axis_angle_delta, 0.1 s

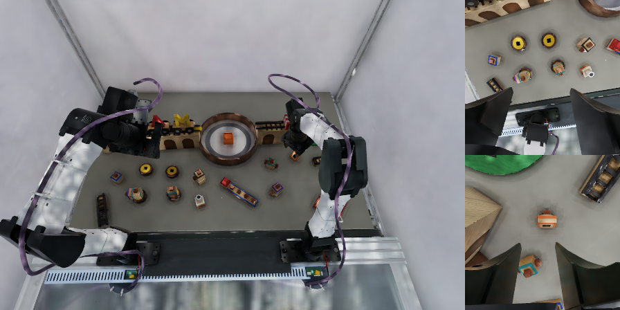R 377 -294 73, 27 -28 -92, -77 -64 -3, 51. L 245 229 268, 49 -11 -86, -21 -98 1, 84. Camera -184 -23 902, 54 -2 -84, -2 -100 2

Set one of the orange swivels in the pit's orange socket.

right position: -0.8 -0.3 -0.5; rotation: -0.46 0.82 -0.33 2.2; gripper: 5.2
left rotation: 0.35 0.94 0.02 0.1
